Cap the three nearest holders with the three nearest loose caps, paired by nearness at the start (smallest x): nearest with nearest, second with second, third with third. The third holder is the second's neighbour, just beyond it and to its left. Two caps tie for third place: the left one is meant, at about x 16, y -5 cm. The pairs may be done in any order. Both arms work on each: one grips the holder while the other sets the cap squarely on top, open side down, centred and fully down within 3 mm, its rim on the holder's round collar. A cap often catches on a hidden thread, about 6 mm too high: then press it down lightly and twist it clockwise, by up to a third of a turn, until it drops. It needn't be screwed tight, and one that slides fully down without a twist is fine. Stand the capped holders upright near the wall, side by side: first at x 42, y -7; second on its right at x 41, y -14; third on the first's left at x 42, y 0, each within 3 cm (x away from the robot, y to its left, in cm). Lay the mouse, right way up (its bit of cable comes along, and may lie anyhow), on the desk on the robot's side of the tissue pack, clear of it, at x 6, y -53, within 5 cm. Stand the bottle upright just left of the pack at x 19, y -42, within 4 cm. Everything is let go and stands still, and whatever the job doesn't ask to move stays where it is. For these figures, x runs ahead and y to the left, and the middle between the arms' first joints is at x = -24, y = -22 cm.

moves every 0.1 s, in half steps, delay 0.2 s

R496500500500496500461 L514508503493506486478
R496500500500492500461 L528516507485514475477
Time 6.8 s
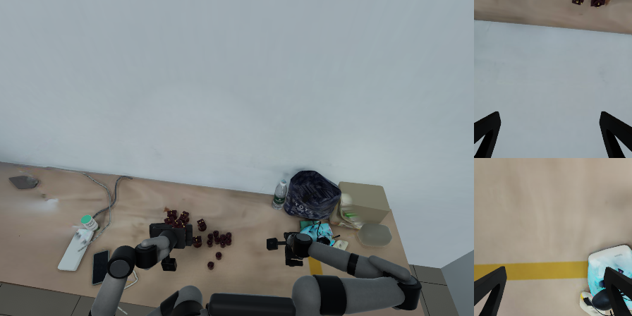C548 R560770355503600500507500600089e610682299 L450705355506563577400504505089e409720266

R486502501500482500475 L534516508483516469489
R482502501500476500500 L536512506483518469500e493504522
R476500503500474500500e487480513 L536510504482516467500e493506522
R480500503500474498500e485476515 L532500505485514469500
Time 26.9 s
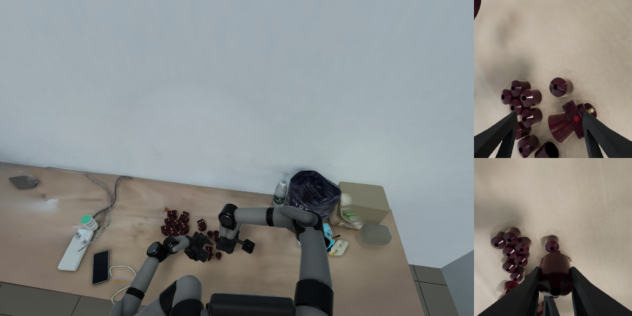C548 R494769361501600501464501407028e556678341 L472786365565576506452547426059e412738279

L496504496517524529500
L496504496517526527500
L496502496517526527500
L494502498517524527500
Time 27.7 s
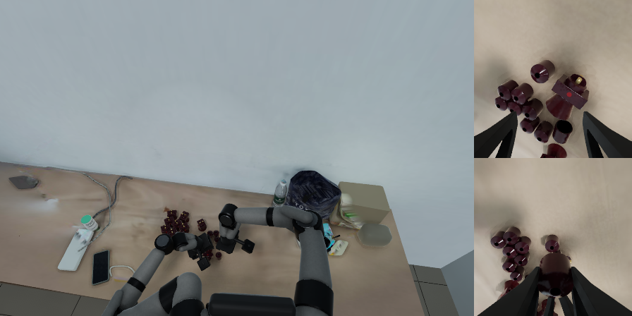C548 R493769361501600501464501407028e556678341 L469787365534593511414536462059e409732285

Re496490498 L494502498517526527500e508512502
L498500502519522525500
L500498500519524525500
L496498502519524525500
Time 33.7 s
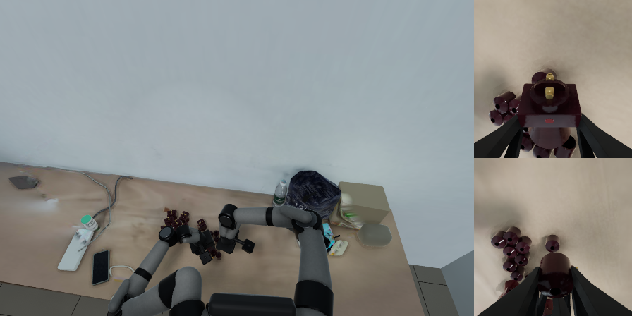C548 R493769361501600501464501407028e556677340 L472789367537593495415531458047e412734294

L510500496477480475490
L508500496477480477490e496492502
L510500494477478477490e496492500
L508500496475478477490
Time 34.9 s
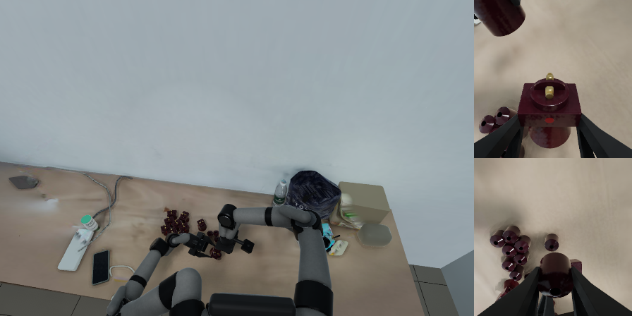C548 R492769361501600501465501406028e555677340 L477786364582555483463527411047e412735291

R484500499500494498490 L510502496475478475490
R480500501500492498490 L508502496475478477490
R478500501500492498490 L510502496475478477490
R476500499500492498490e470498499 L508500498479478479490
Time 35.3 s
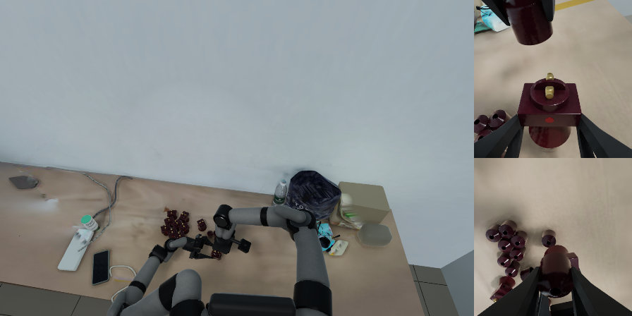C548 R489769361502600501468502405028e551677341 L478786363592538487480515403047e412736288

R480500499500494498490e472494499 L506502498481482483490
R484500503502494498490 L506502498485486487490
R492500504 L502500500492492492490
R494500502
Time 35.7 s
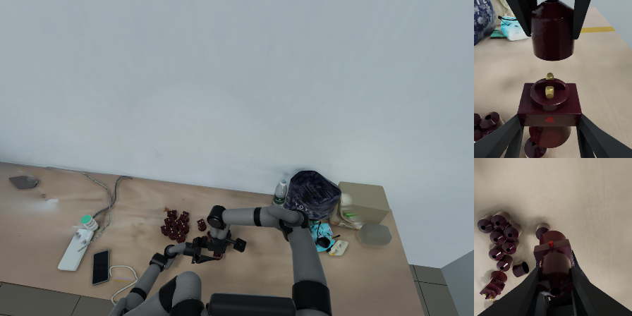C548 R485769360502600500472501404028e546678341 L480786362597524495494502400047e413738284

R494502502500498498490
R490502500500496498490
R490500500e482494497
R492500498500496498490e484492497
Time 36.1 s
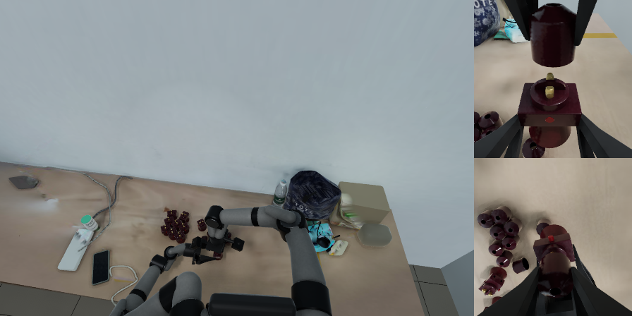C548 R483769361503600501473501404028e544678341 L480786362598522496496500400047e413738284

R496500502
R498498504
R500500506
R502500506
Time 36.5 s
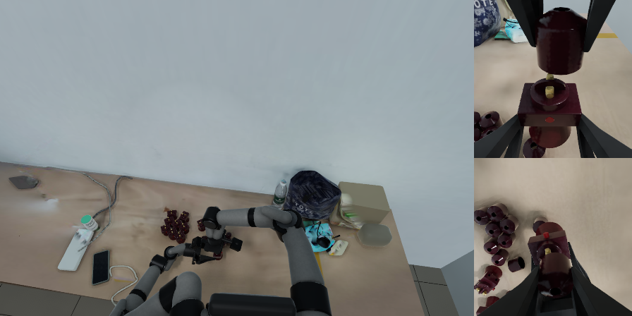C548 R482769360503600500475500403028e542677341 L480786362598522497497500400047e413738284

R502500504
hold
hold
R498502508
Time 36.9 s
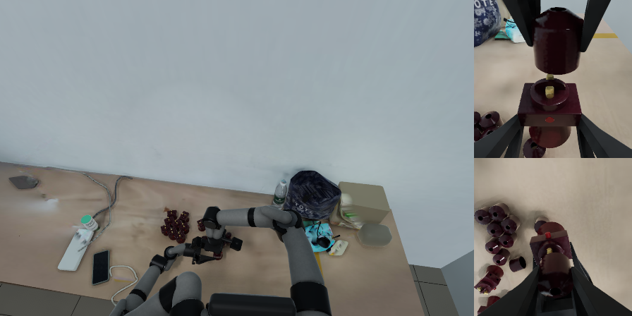C548 R482769360504600500475501403028e541677341 L480786362598522497497500400047e413738284

R493506512
R492514506
R496520494
R498516492
R500516498
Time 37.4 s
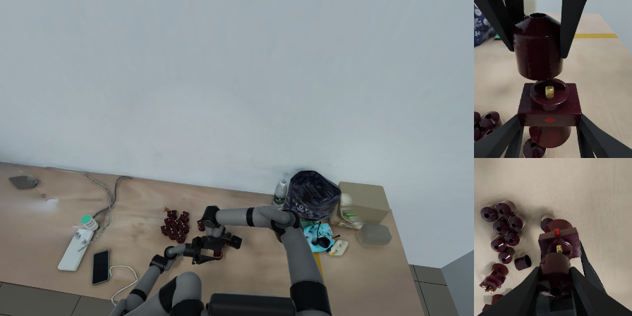C548 R481770363504600502475502403028e540678341 L480786362598522497497500400047e413738284

R500516502
R500516502
R500510502
R500510502
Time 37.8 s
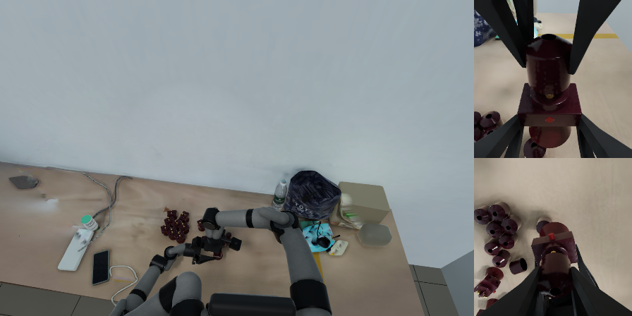C548 R481773362504600501475502403028e540680341 L480786362598522497497500400047e413738284

R500512502
R502516502e494502498
R502516502
R504510502 L504496502
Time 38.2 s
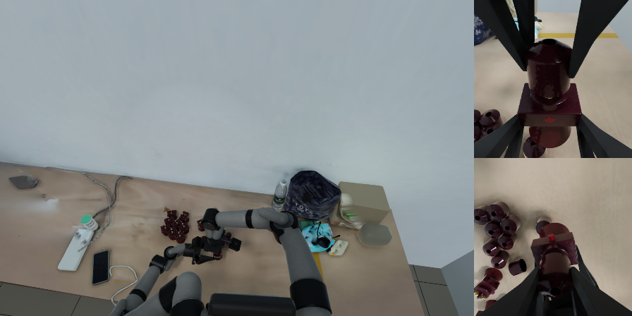C548 R481774362504600501475501403028e540681341 L480786362598522497497499400047e413738284

R502506502 L504492504
R502506502 L502492504
R502506502 L502494502
R504506502 L504494502
R504506502 L504494502
R502506502 L502494502
R502508502 L502494500
R504508502 L504496500
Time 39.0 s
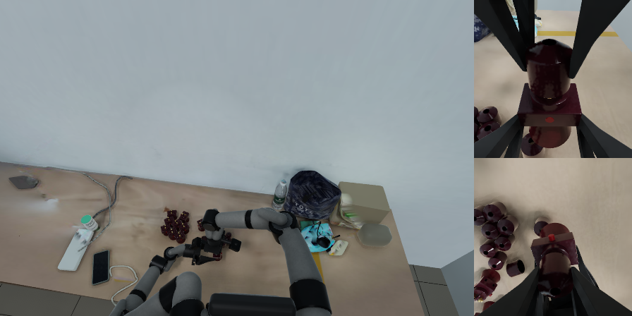C548 R480775361503600500475500403028e539680341 L479787362597523497497499400047e413738284

R504506502 L502496500
R504508502 L502496500
R504508502 L502496500
R504508502 L502496500
R502508502 L502496500
R502508502 L502496500
R504508502 L502496500
R504508502
R504508502
R502508502
R502508502504540500490
R504508502504548500490
R502506506504574502490 L502496504
R500506506506600502490 L500498504
R502508508506616500490 L500498504
R502506508506616500490 L502498504
